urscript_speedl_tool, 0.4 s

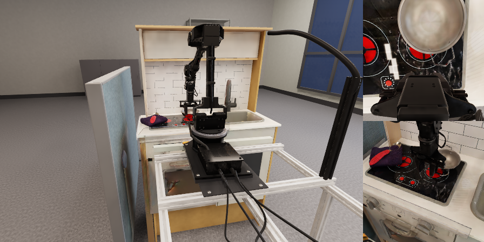R 40 249 834, 0 100 2, 99 0 10, 31. Camera 364, 0 33 94, 100 1 0

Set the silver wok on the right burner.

speedl(in_tool([0.040, 0.001, -0.016, 0.00, 0.05, 0.14]), a=5)
rq_move(0)
